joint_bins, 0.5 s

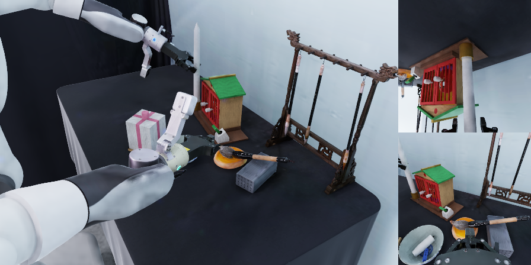R joints 22 62 -54 -101 57 -9 -8, 519 -197 150, 86 47 -21, 48 -88 1, 0. L joints -86 41 114 -55 91 -1 26, 669 210 183, 64 -59 -49, 68 73 0, 44. Camera 178 -813 621, 38 75 -54, 90 -45 0

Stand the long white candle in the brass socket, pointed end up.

128 128 128 128 128 128 128 0 122 141 129 112 131 126 126 168
